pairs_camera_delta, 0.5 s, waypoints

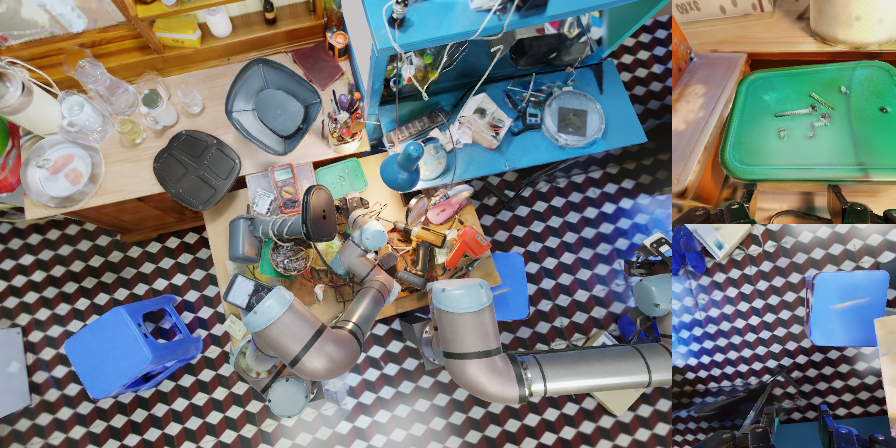R 776 102 992, 11 -7 99, -99 7 11, 37. L 21 -80 1383, -30 -39 87, 93 -31 18, 59. Camera 1395, 0 -17 -98

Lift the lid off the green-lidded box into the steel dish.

R: position x=+0 y=+0 z=+0 grip=+1 | L: position x=-12 y=-17 z=+3 rotation rx=+2.8 ry=+0.0 rz=+6.4 grip=+1
